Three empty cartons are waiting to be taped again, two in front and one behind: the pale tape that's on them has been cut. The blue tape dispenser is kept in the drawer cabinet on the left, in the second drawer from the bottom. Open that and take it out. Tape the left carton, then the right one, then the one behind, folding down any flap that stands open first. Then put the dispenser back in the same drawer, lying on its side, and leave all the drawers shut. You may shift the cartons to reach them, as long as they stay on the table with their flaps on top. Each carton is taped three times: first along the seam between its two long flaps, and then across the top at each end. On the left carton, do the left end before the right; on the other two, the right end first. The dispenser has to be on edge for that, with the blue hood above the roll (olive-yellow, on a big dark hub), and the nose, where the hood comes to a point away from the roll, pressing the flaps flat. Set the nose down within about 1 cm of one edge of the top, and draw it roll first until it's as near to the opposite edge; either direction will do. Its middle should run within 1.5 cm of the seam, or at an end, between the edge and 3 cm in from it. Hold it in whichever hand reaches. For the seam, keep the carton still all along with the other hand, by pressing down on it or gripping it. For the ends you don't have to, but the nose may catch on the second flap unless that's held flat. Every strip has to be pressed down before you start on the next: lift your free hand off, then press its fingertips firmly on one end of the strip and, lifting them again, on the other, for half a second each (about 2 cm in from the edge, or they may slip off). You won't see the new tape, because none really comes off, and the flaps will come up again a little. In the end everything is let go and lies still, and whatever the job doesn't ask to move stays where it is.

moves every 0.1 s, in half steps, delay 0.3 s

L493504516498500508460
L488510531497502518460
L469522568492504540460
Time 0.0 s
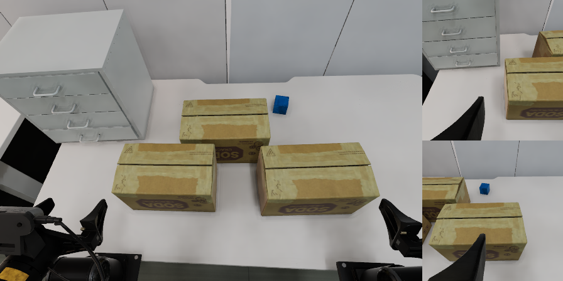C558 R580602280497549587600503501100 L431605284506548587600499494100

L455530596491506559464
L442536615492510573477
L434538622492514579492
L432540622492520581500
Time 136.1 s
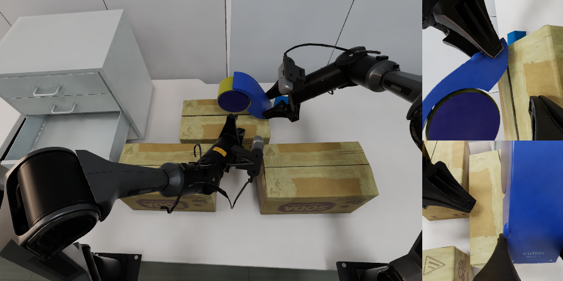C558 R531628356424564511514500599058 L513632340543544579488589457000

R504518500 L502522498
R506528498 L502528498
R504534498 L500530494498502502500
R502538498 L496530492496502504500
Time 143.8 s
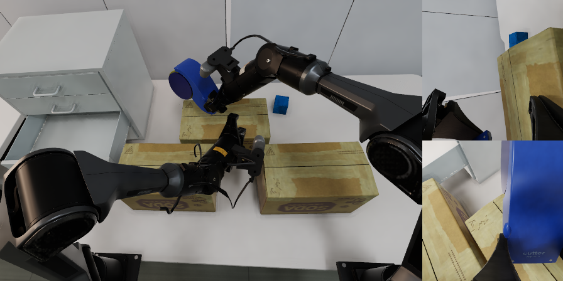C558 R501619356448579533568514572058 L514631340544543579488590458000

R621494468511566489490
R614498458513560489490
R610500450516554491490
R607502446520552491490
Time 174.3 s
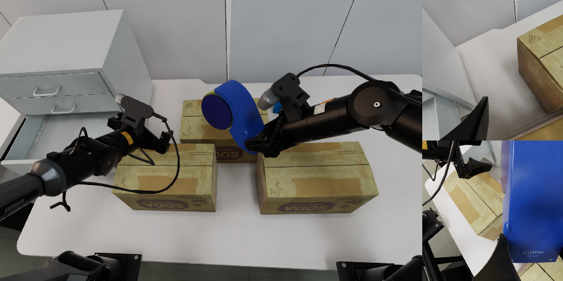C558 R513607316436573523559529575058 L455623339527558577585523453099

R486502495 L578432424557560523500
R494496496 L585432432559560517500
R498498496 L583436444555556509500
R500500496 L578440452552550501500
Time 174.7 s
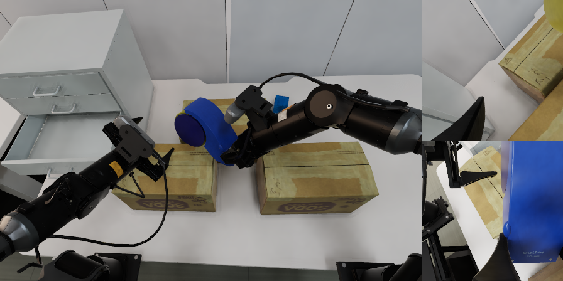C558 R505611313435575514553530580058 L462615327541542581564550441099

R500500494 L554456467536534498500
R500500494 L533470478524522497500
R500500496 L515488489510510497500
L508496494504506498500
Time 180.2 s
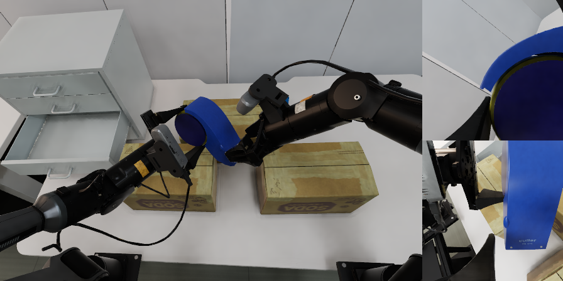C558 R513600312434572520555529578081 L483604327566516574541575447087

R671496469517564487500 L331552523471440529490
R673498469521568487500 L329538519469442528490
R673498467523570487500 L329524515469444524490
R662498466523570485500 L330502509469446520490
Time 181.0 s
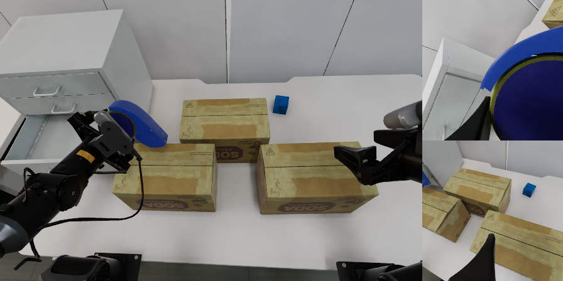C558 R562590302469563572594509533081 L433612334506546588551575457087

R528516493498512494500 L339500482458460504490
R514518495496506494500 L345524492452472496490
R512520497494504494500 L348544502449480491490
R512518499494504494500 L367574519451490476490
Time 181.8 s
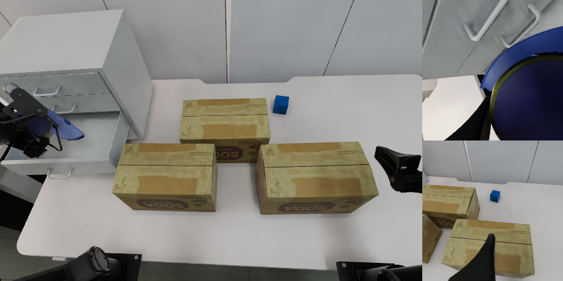C558 R575589298489557582599503511081 L375616337474580554569555452087

L496562498475452441490
L519534485475440447490
L529518478474436453490
L533508476474448465490
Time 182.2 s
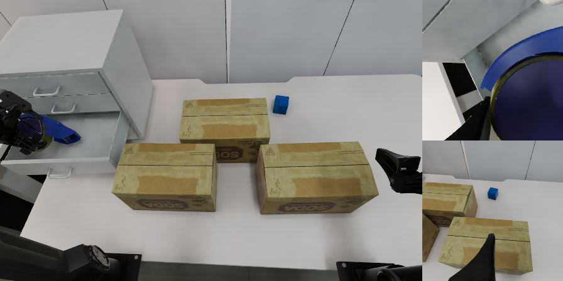C558 R576590298491558581599503510081 L365631341492592539589524461087

L533504478479460475490
L525504481483478485490
L519506485490492491490
L513506487492500492490
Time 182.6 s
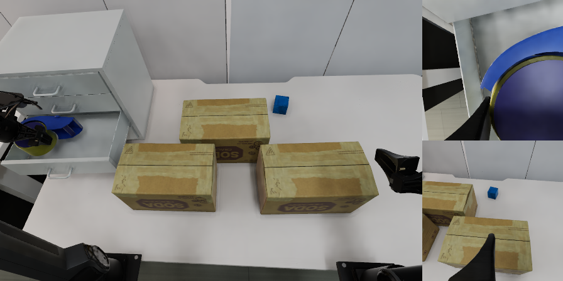C558 R576590298491558581599502510081 L368632339499596528600504491087

L513506489492502494490
L513506489494502494490
L513506489494502494490
L510506492494504496490
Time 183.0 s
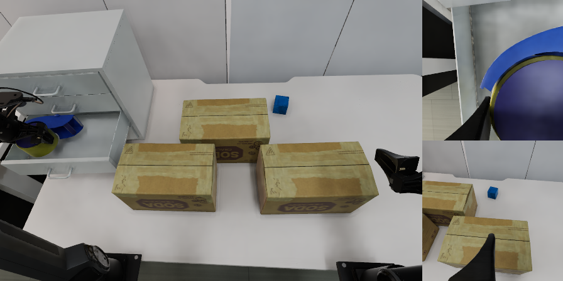C558 R576590298491558581599502510081 L369631339499597526600502496087

L508504494
L504504496
hold
hold
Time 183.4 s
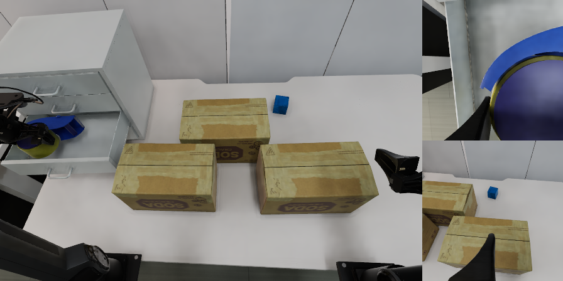C558 R576590298491558581599502510081 L370632337502597523600499495087

hold
L500508502
L502518502502502500490
L504534504504504502490
L504550506506506504490
L502548508508504504490
L502542508508502502490
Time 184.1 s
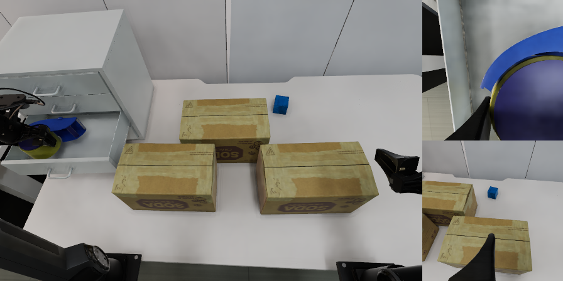C558 R576590298491558581599502510081 L371634337502597522600499493087

L500526508506500502490
L498516508
L496508506
L498504506
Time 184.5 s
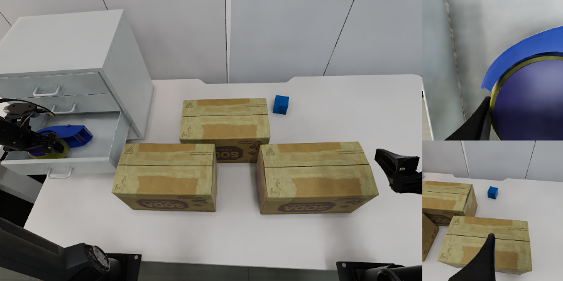C558 R576590298491558581599502510081 L372642337502597524600500490087

L498504506504498500514
L500504504504498500510
L500498502504498500508
L500492498
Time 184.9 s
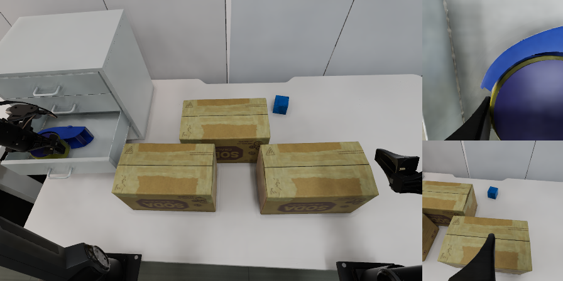C558 R576590298491558581599502510081 L371642337502597524600501490088

L499470490
L499450484
L499440480
L501442480
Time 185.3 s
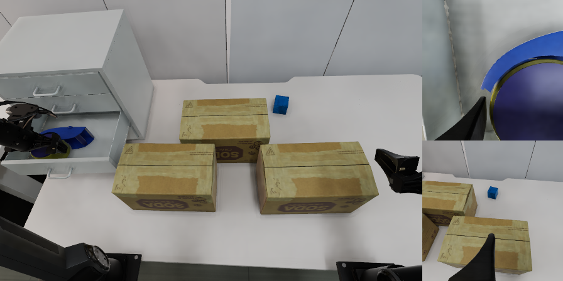C558 R576590298491558581599502510081 L371642338501597526600501491096

L499462482
L499478486
L497488490
L498490492
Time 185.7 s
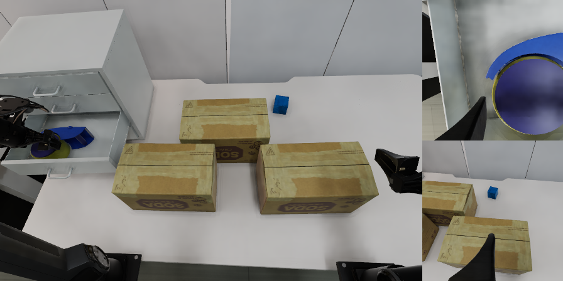C558 R576590298491558581599502510081 L372634336501596527599501490096

L498490492
L498492492
L498496496
hold
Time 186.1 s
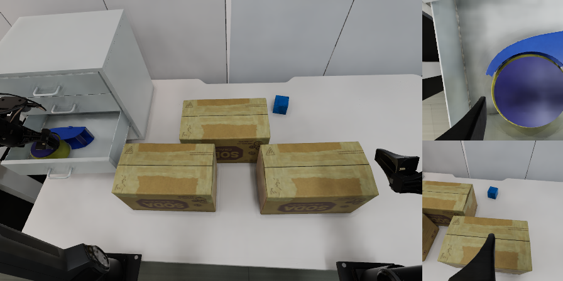C558 R576590298491558581599502510081 L372633336502596527599501490096

hold
hold
hold
L499490484498492506500
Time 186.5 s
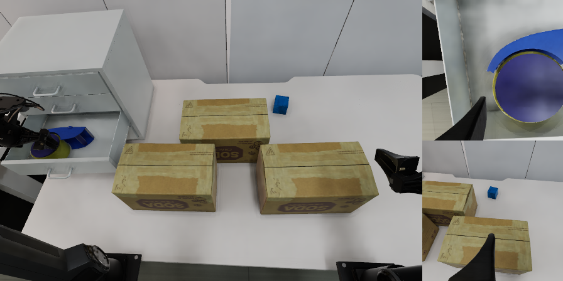C558 R576590298491558581599502510081 L371632335501596527600501490096

L496480468499486514500
L490472428504472532460
L485470401510464546460
L483488393523464557460
L483508395531470560460
L500538416539486552460
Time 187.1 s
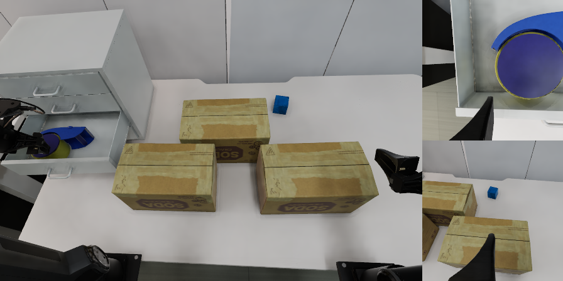C558 R576590298491558581599502510081 L371628327489596526599511501072

L515554437542500544468
L528572469545510526484
L536580490545516512500
L545576520549520485500
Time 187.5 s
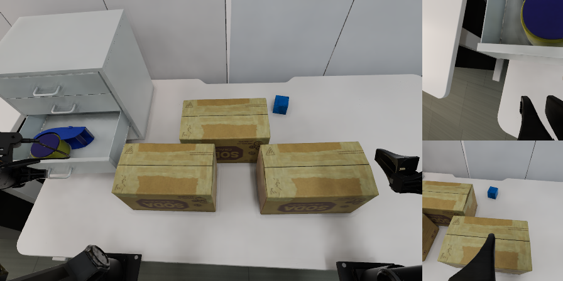C558 R576590298491558581599502510081 L371631308457583535590539519009

L558574539552524463500
L591546557553530445500
L617520562553532437500
L641492555541536434500
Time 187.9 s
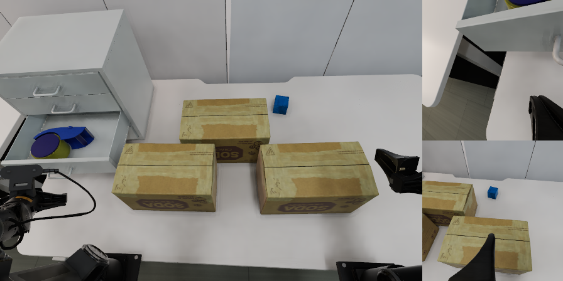C558 R576590298491558581599502510081 L376645305456571555590537523000

L654478544531538436500
L626478540519530449500
L598480541512524463500
L557484555511512479500
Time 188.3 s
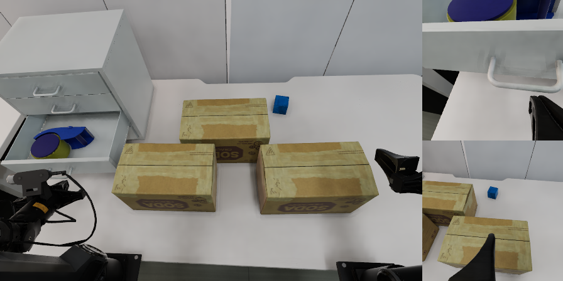C558 R576590298491558581599502510081 L395648314493563578600499510000

L530488569509506488500
L512492583512500491500
L507494592512498493500
L505494596514498495500
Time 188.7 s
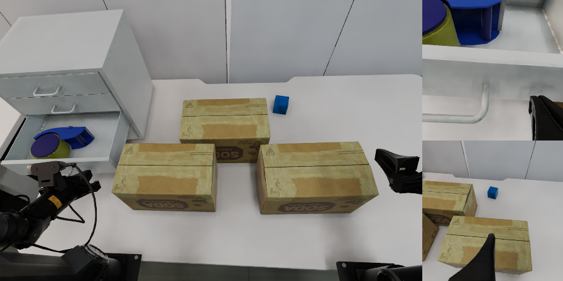C558 R576590298491558581599502510081 L406646322510559580599485499000

L505494596514496497500
L505494596514496497500
L505494598514498497500
L505494598514498497500
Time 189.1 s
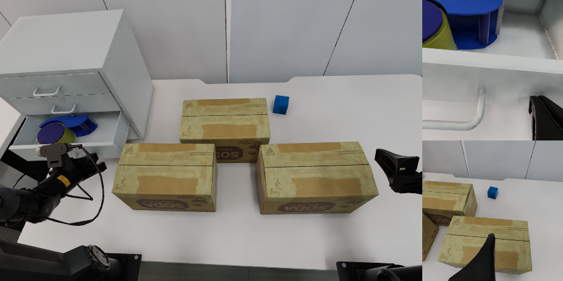C558 R576590298491558581599502510081 L407646336510555583598482500000

L505494598514498499500
L506494586514498499500
L506494576512498499500
L505496558510498497500
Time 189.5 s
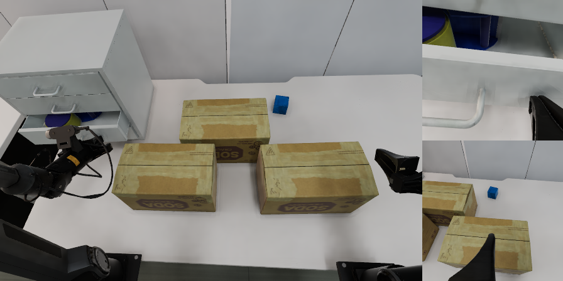C558 R576590298491558581599502510081 L407646351509551586598482501000

L504496548508500498500
L506496534
L505496528
L505498518
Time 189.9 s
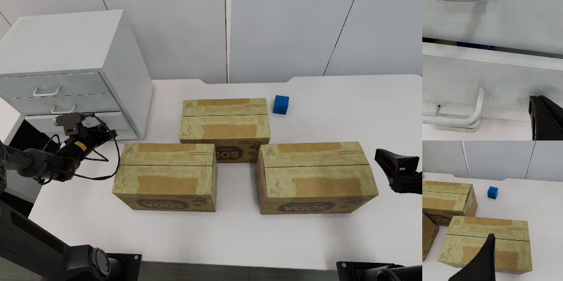C558 R576590298491558581599502510081 L407646361508547588598481501000

L505498514
L504498500
L503500490
L504490460502500498540
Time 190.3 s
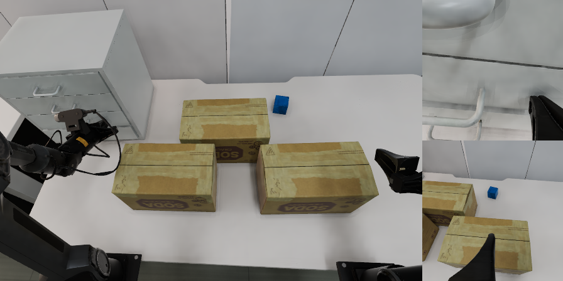C558 R576590298491558581599502510081 L407646363508547588598482501000

L504480430502500498540
L506464416504500500540
L510454415504502500540
L509462441504502498540
L510476465504504498539
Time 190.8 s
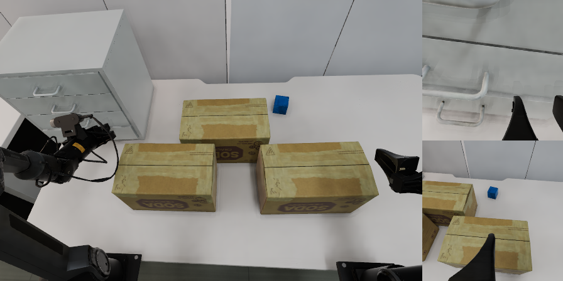C558 R576590298491558581599502510081 L406643354507548587598482502045

L509492484502502498522
L510500492502502498508
L508500494
L508500496
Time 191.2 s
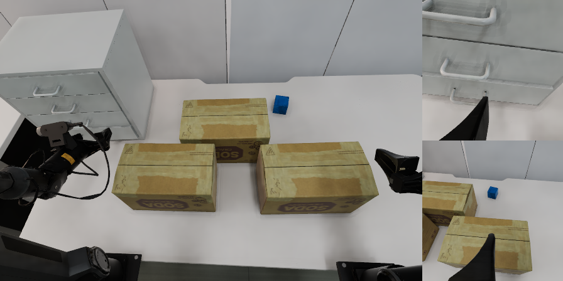C558 R576590298491558581599502510081 L406638347507547588598482502095

L508500498
L508500498
L506498498
L506498500
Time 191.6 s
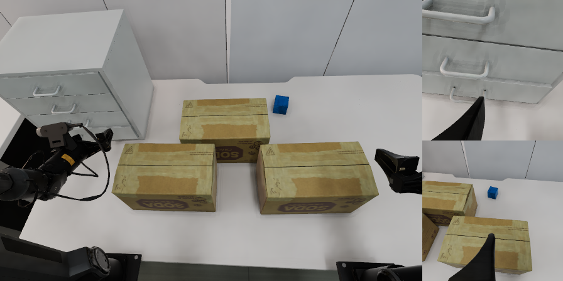C558 R576590298491558581599502510081 L407638346507547588598482502099

hold
hold
hold
hold
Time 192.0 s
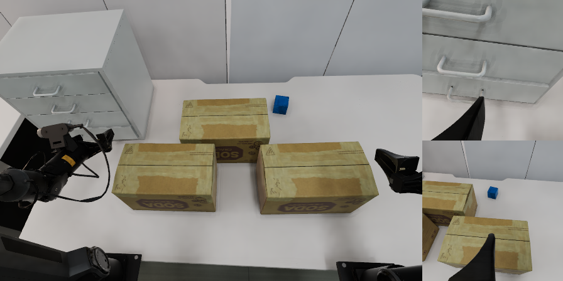C558 R576590298491558581599502510081 L407638346508546588598481501099

hold
hold
hold
hold
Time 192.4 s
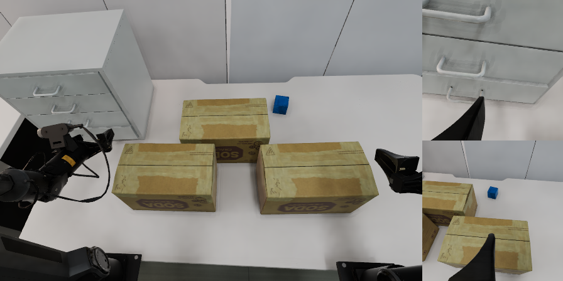C558 R576590298491558581599502510081 L408638346508546589598481501099

hold
hold
hold
hold
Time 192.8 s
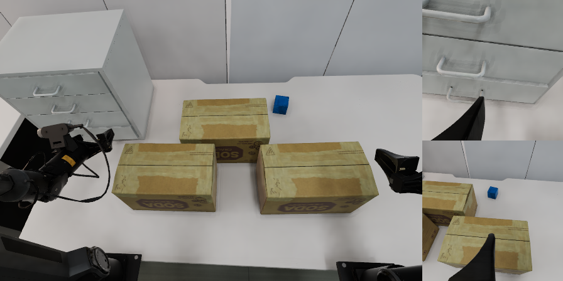C558 R576590298491558581599502510081 L408638346508546589598481501099

hold
hold
hold
hold
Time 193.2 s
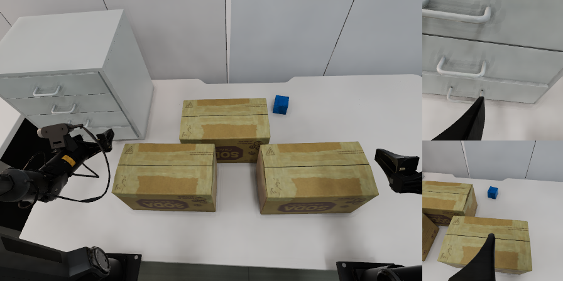C558 R576590298491558581599502510081 L408638346508546589598481501099

done
